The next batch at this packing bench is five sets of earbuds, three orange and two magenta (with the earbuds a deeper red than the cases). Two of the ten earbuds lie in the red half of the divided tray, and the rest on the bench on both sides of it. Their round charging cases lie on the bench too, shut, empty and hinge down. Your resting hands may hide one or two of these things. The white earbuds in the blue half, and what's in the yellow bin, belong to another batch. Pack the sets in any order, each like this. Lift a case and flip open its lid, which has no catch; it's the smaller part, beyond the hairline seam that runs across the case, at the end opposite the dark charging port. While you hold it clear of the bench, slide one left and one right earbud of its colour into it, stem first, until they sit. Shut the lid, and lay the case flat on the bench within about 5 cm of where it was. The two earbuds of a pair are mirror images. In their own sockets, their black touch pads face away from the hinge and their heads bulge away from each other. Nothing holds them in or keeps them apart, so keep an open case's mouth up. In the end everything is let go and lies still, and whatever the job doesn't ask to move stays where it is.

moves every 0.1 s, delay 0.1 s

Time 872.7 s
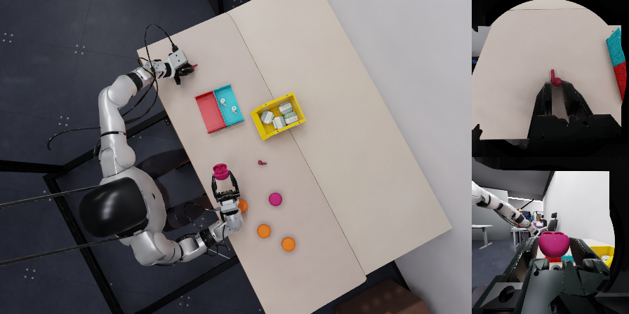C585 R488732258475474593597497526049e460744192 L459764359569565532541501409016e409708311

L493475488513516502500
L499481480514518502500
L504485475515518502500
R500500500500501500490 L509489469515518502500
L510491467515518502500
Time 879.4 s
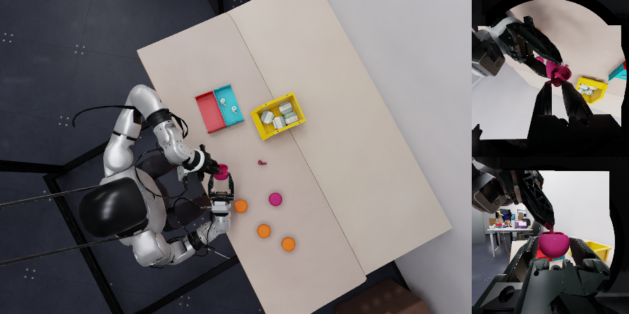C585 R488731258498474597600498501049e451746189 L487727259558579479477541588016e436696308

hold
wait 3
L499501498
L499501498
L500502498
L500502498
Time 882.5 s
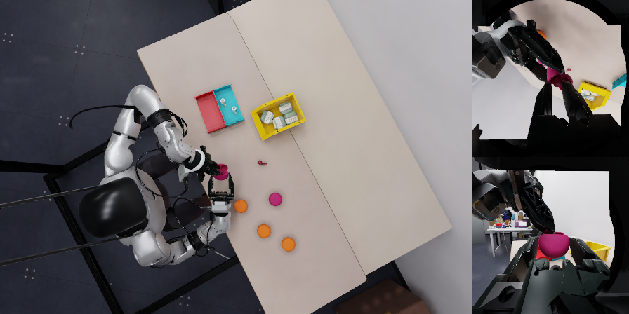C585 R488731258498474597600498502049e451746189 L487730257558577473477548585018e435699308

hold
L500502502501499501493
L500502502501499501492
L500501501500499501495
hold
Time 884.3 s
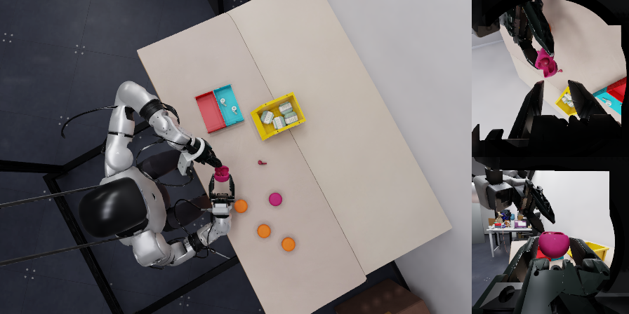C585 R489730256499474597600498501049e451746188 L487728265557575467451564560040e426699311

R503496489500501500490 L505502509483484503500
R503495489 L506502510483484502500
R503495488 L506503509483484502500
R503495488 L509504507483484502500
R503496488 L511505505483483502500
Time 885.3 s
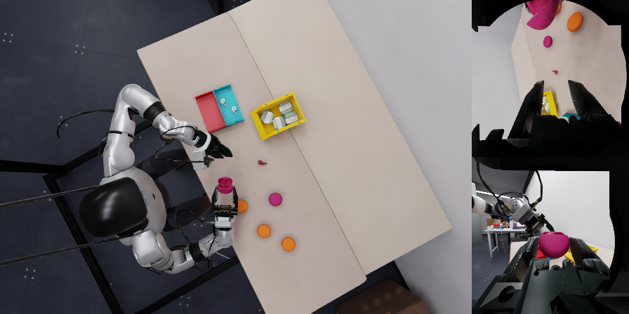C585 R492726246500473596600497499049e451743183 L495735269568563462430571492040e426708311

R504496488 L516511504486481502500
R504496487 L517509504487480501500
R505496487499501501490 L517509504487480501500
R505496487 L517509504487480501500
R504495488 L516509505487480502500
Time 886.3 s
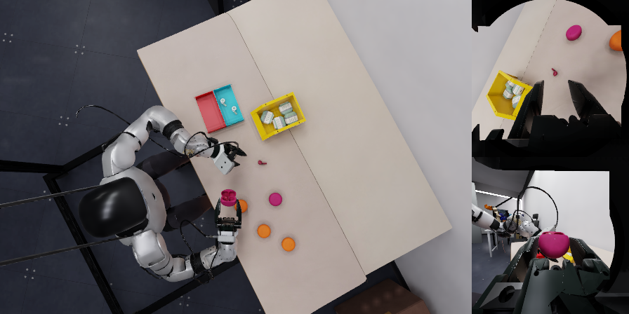C585 R495721237501474596600496498049e452740177 L508748268579558480448546428040e438727300

R506497486 L516509506489479504500
R506497486 L515510506489479505500
R506496486 L514510506489480505500
R506496486 L514510505489481505500
R506496486499502500490 L513510504489481505500
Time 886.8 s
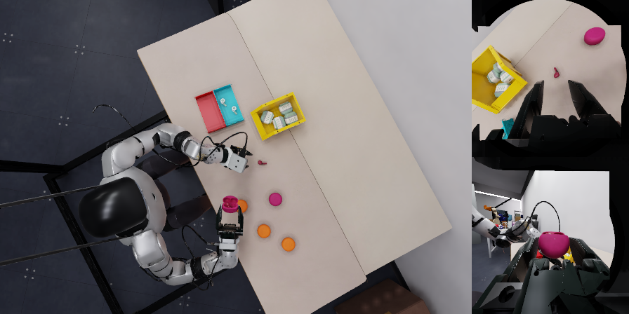C585 R496719232502473596600496497049e452738175 L515753269578562493470527409040e444734288

R506497487 L511510501490483505500
R506497488 L510509500491485505500
R505498491 L507504500495491502500
R505499491 L506502499496492501500
R504499492 L506500497497493500500
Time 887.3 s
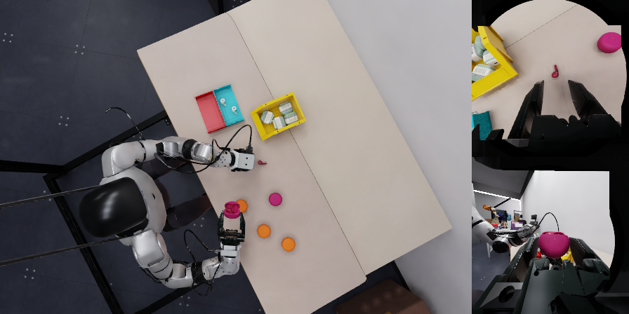C585 R498717228502473596600496496049e453737174 L518759269572569499490510401040e448736279

R504499492 L506500496497494500500
R504500493 L506499498498494500500
R504500493 L506499497497494500500e504496497
R504500494 L505497496498496499500e504496499
R503500495 L505497494497498499500
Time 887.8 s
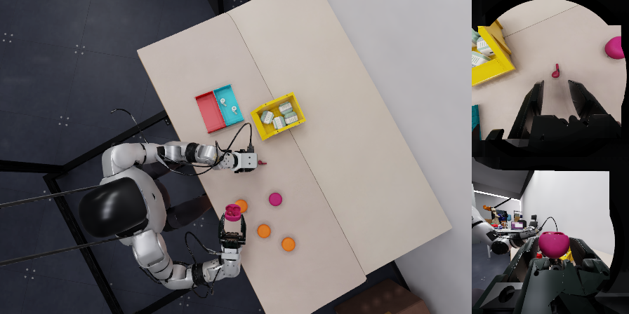C585 R498716227502473596600496496049e453736173 L519762269569572503501503400040e449736275

R503500496 L505497495499498499500
R503500496 L505497496
R503501496 L504495496499500498500
R503501497 L504493497
R503501497 L504493496
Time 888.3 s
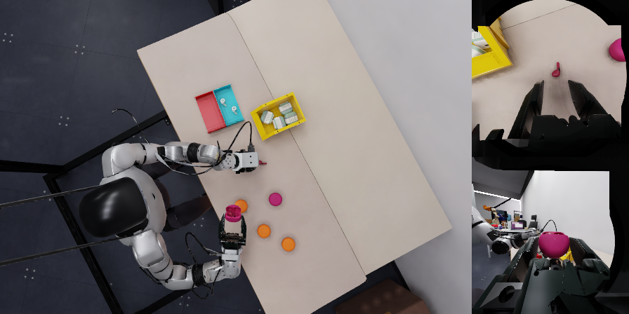C585 R499716226503473596600496496049e453736173 L519764269568573504505500400040e450736275

R502501497 L504493496501501497500
R502501497 L504492496501501497500
R502501497 L504492496501502497500
R502501497 L503493496501502498500
R502500497 L503493495501502497500
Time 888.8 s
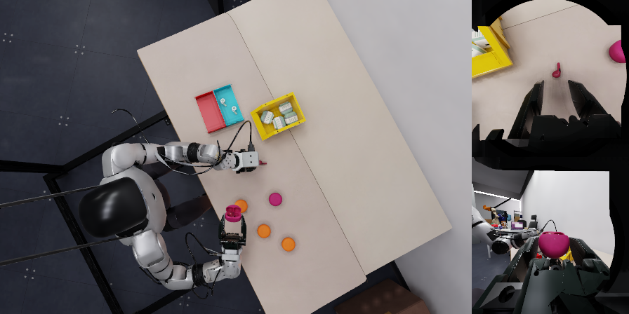C585 R499716226503473596600496496049e453736173 L519764269568573504506499400040e450736274

R502500498 L503493496502502497500
R502500498 L504492495502502497500
L504493495502502497500
L503493496502502498500
L503493496502502497500
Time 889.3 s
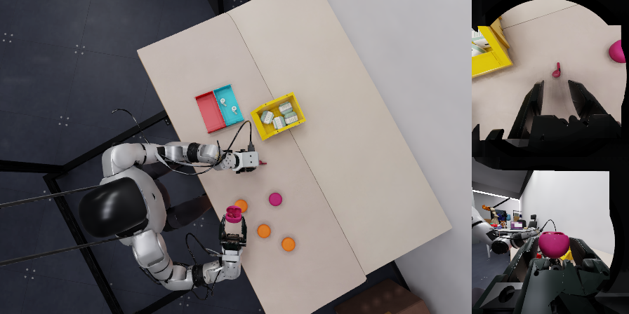C585 R499716226503473596600496496049e453736173 L519764269568573504506499400040e450736274

L503493496502502498500
L504492495502502497500
L503493495502502497500
L503493495501502497500
L504492496501502497500
L504492495502502497500
L503493496502502497500
L503492496502502497500
L504492496502502497500
L503493496502502498500
L503493496502502498500
L503493496502502498500
L504492496501502497500
L504492496501502497500
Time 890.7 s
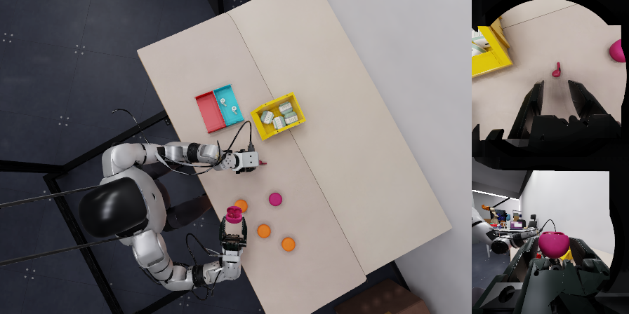C585 R499716225504474596600496495049e453735173 L519764269568574504506500400040e450736274

L503494496501502497500
L503494496501502497500
L504495497501501497495
L504498498501501498495
L506501499502500498492
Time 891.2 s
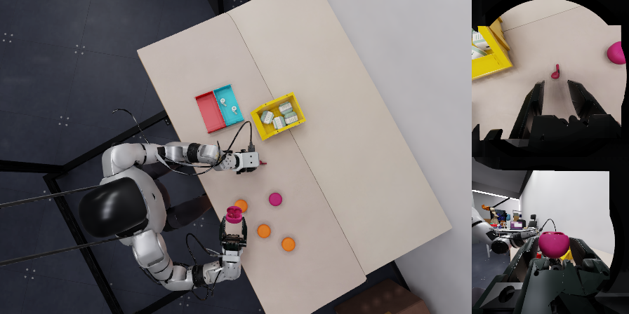C585 R499716225504474596600496495049e453735173 L520763269569573504506499400037e450735274

L506503499502500498494
L507501501502499498500
L506501499
L506502499
L506502498502501498500
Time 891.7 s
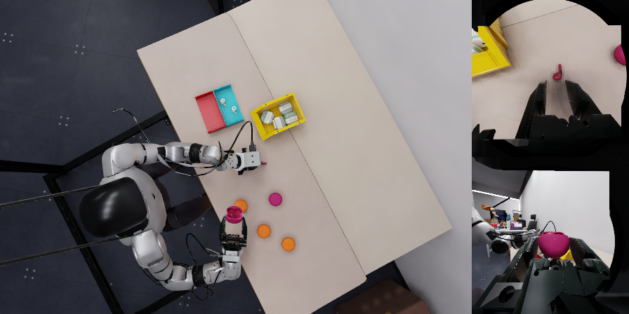C585 R499716225504474596600496495049e453735173 L521766269568573505508499400031e450735274

L506502498502501498500
L506502497502501498500
L505500497502501498500
L505498497502502497500
L504497497502502497500
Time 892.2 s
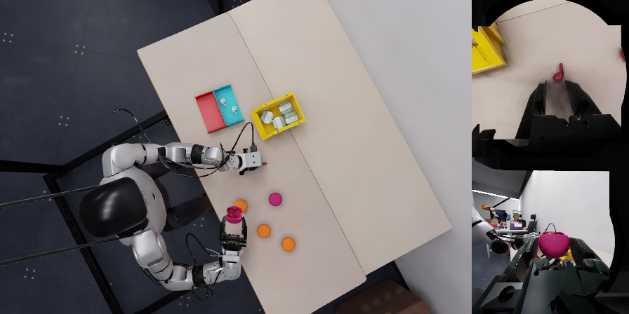C585 R499716225504474596600496495049e453735173 L522769269568573506509499400031e450735274

L504497497502502498500
L502499499
L502499499
L502499498
L501500498
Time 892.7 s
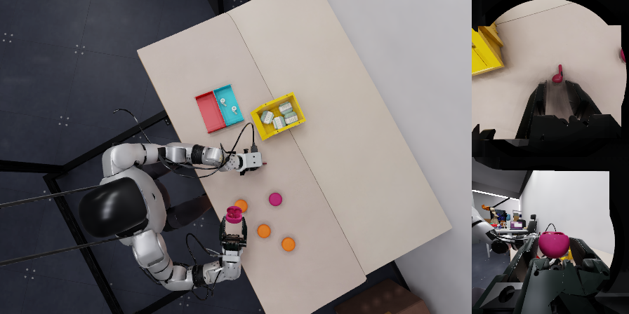C585 R499716225504474596600496495049e453735173 L523769269569572505509499400030e451735274

L500500500500500500500
hold
hold
hold
hold
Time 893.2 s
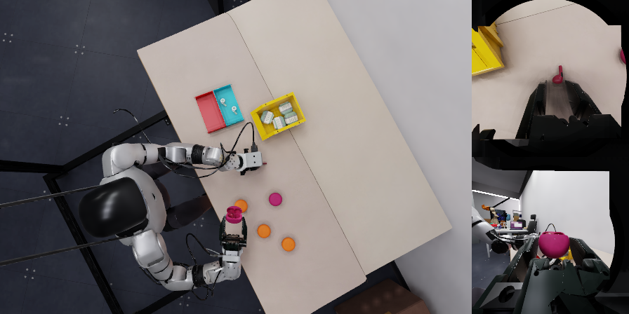C585 R499716225504474596600496495049e453735173 L523769269569572505509498400030e451735274

L501500499502501500500
L502499499503502500500
L502499499503502500500
L503499499
L502499499
L502500499
L502499499501501499495
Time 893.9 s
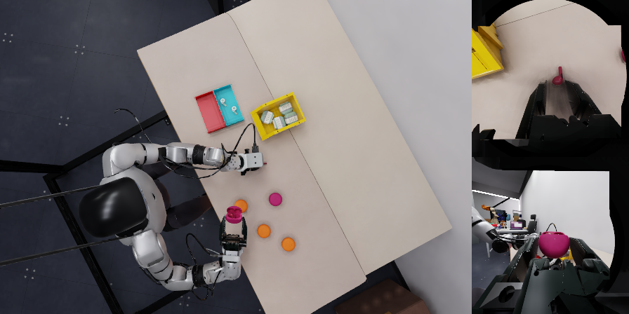C585 R499716225504474596600496495049e453735173 L524769269569572506508500400030e451734274

L501500499501501499495
L501500499501501499490
L501499500501500499490
L500499500501500499490
L500500501501500500491
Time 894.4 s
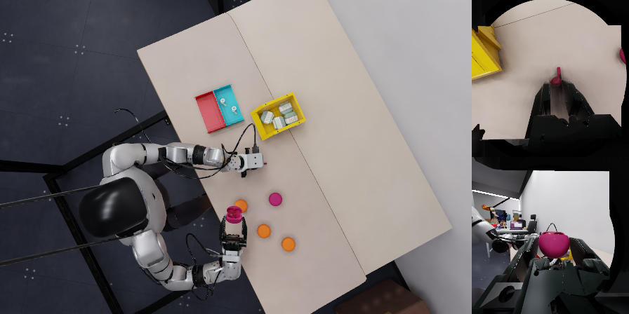C585 R499716225504474596600496495049e453735173 L524769268569572505507500400018e451734274

L500499500501500500492
L500500501501500500493
L500500501501500500495
L500499500501500500505
hold
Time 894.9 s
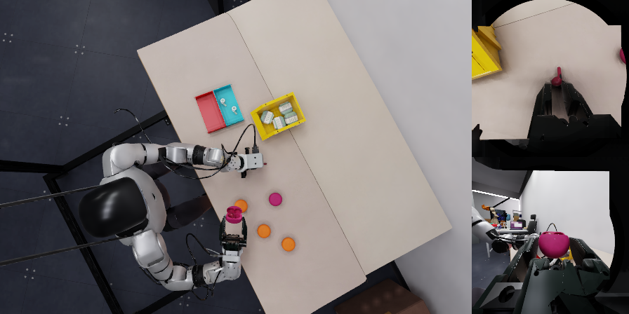C585 R499716225504474596600496495049e453735173 L524769268569572505507500400016e451734274

hold
hold
hold
L500495501
L500491500
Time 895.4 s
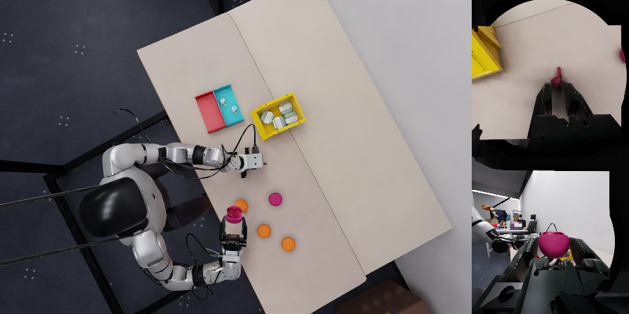C585 R499716225504474596600496495049e453735173 L524769269569572506507501400016e452734274

L497478499501506502500
L495465498503511503500
L490458492503516505500
L485460489504517507500
L488471491503513506500
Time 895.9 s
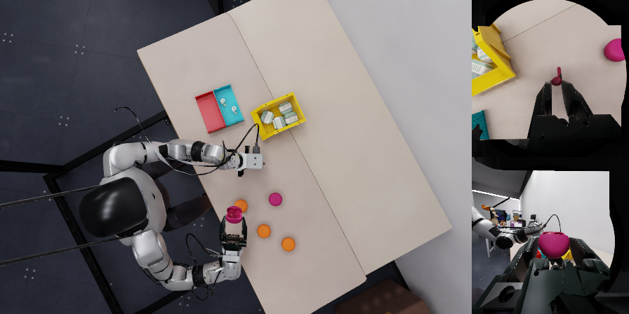C585 R499716225504474596600496495049e453735173 L521759268565576501494507400016e454729276

R499501502 L485473490503513506500
R499502504 L482471490503515507500
R498502504 L485475489502513505500
R496505510500497500490 L480479488501515508500
R495506514500496500490 L475477488502517510500
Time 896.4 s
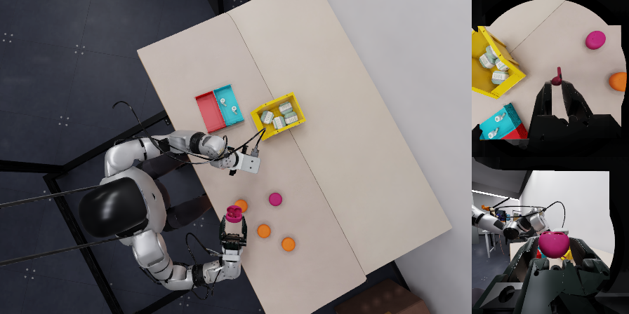C585 R499717226503474596600497496049e453736173 L515746266557582497474514404016e457718282

R492510522500494500490 L470472498504519511500
R491513526499493500490 L465477497502520513500
R489515530499492499490 L463481503503520513500
R489517532499491499490 L463482505503520512500
R492514522499494500490 L476489504502513508500
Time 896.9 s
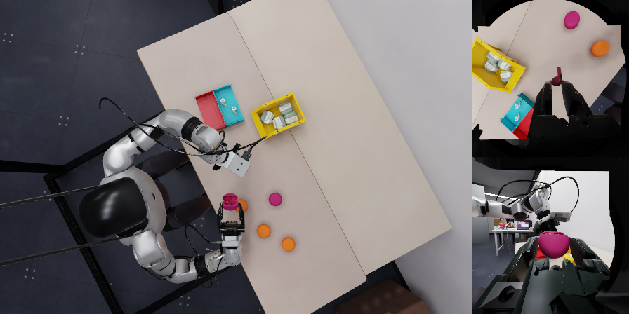C585 R496720236494473596600496505049e455739178 L502734267542590489446515417016e455699292

R491514523499494501490 L478488508503512507500
R489515527499492500490 L475483508503514508500
R492511522500494500490 L484484510504510504500
R491512522499494500490 L488488505504512505500
R490513525499493500490 L489486504503514507500e483467496
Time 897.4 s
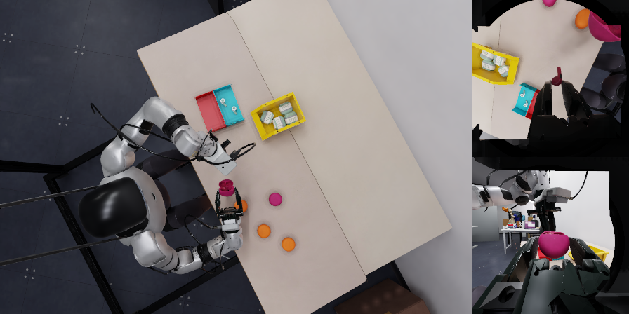C585 R493726245486473595599497514049e458742184 L490729270527595488428512432016e448686296

R489513527499492500490 L495484503505517506500e486465490
R490513525499492500490 L498489499505518509500
R492509516500495499490 L501496499502511506500
R493507513500496499490 L505494499502509504500
R493506512500496499490 L505491495502510504500
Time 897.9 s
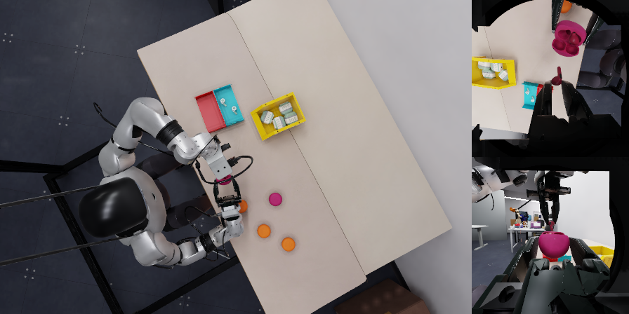C585 R490730254478474594597497522049e460744190 L487724270513599491413507451016e445675292

R494505512500496500490 L508491492503512504500
R494503509500497500490 L508494491503511503500
R495502506 L507495494501507501500
R496500505 L507495495500505500500
R496500504 L507496494500504500500
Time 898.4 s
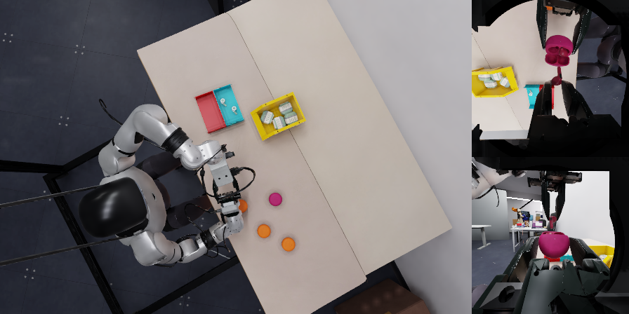C585 R489732257476474593597498524049e460744192 L487724266504600495406502465016e448673287

R496499504 L507496493500504500500
R496499504 L507497494500504500500
R496499503 L507498495500504500500
R496499503 L506498496499503499500
R496499503 L506497497499502499500
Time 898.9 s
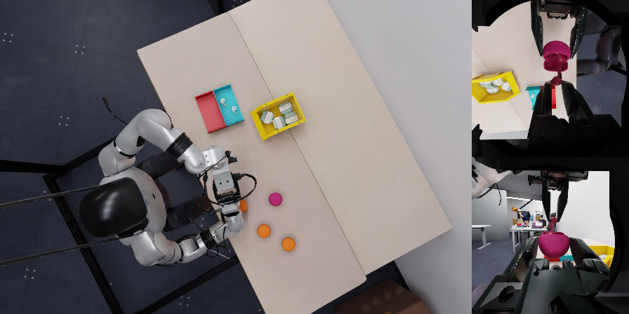C585 R489732257476474593597498524049e461744192 L488725264500600497404499472016e450674284

R496499504 L505496498
R496499504 L505496499
R497499503e503498498 L505496500498500498500
R497499502e503498498 L505496500498499498500
R498498502 L505496500498499498500
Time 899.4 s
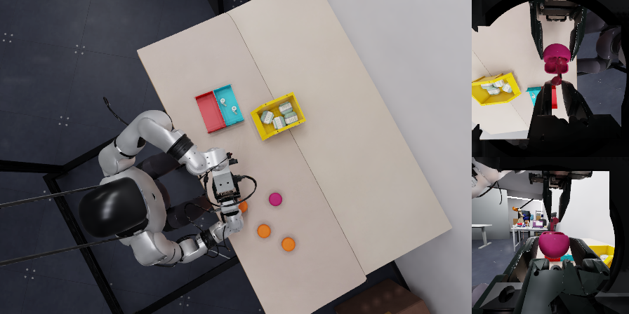C585 R489732257475475593597497525049e461744192 L488725263499600498404499474016e450674283

R498499502 L505496500498499498500
R499499502 L504496500
R499499502 L504496500e498496498
R499499502 L504496500
R498499501 L503496499498499498500
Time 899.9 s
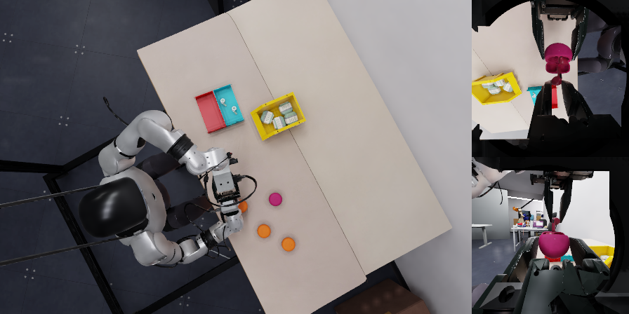C585 R489732257475474593597497525049e461744191 L488725264499600498404499474016e450674283

R498499501 L504496498498499498500
R498499501 L504495498498499498500
R498499502 L504495498
R498499501 L504495498498500498500
R498499502 L504495498498500498500
R498499501 L504495498497500498500
R498499501 L504495498497499498500
R498499501 L504495498498499498500
R499499501 L504495498
R498499501 L504495498
R498499501 L504495498498500498500
R499499501 L504495498498500498500
R499499501 L504495498497500498500
R499499501 L504495498497499498500
R499499501 L504495498497499498500
R499499501 L505496496497499498500
R499499501 L506497493497500498500
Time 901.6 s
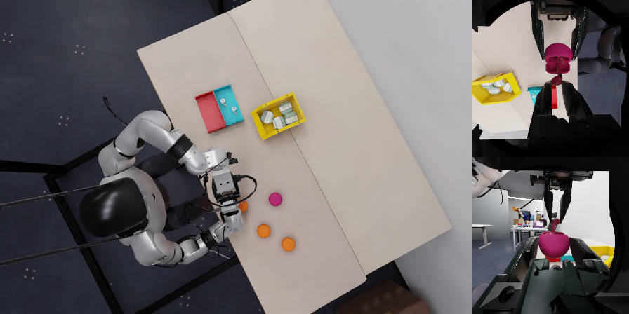C585 R488732257475474593597497526049e461744191 L488725264500600498404499474016e450673283

L507497493497500498500
L506498493497499498500
L506500493497499498500
L505500493497499499500
L505500493497499499500
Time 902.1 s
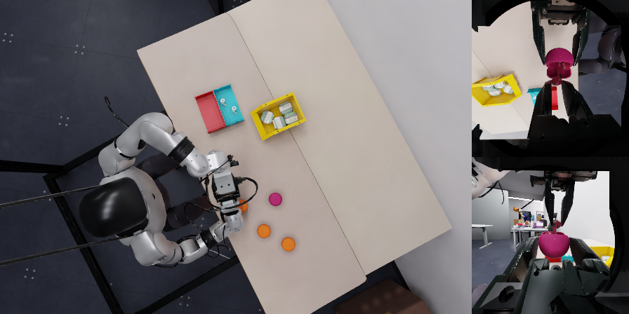C585 R488732257474474593597497526049e461744191 L489727262500600499403499474016e451674281

L506497493497499498500
L506496493496499498500
L505495493496500498500
L505495493497500498500
L505496494497500498500
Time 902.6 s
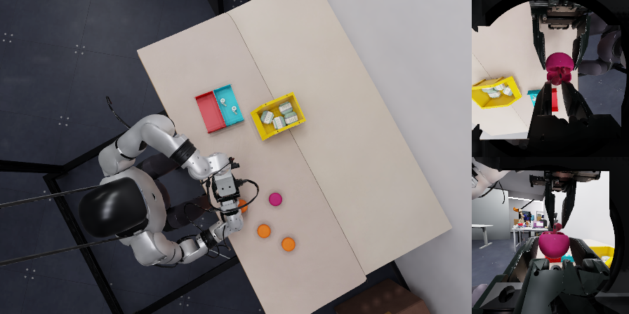C585 R488732257474474593597497526049e461744191 L490728260500600498403499474016e452674280

L505496495497499498500
L505495496497499498500
L504495496497499498500
L504495496497499498500
L504495497497499498500
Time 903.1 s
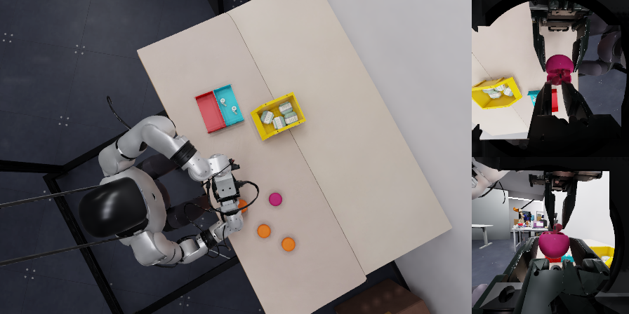C585 R488732257474474593597497526049e461744191 L490728260500600498403499474016e452674280

L504495497497500499500
L504495497497500499500
L504495497497499498500
L504496498497499498500
L504496497497499498500
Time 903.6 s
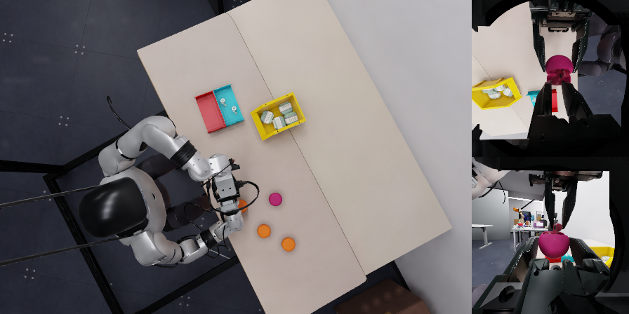C585 R488731257474474593597497526049e461744191 L490728260500600498404499474016e452674280

L503495497497500499500
L503495497497500499500
L503496497497500499500
L504496497497499498500
L504496497497499498500
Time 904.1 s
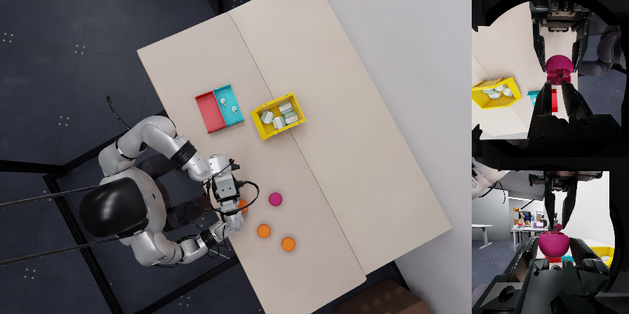C585 R488731257474474593597497526049e461744191 L490728260500600498403499474016e452674280

L504495497497499498500
L503495497497500499500
L503495497497500499500
L504495497497500498500
L504496497497499498500
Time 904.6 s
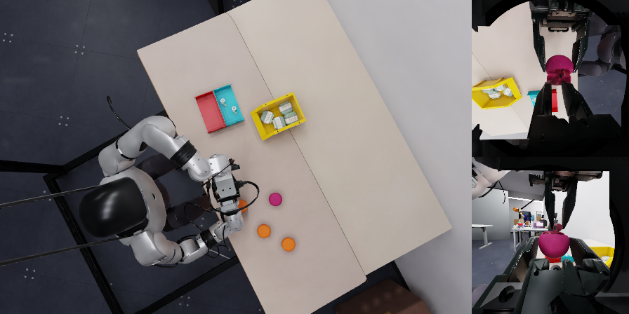C585 R488731257474474593597497526049e461744191 L490728260500600498404499474016e452674280

L504495497497499498500
L503495497497500499500
L503496497497500499500
L504495497497500498500
L504495498497499498500
L503496497497499499500
L504494497497499498500
L504492496497499498500
L504492496497499498500
L504493496497499498500
L504494496497500498500
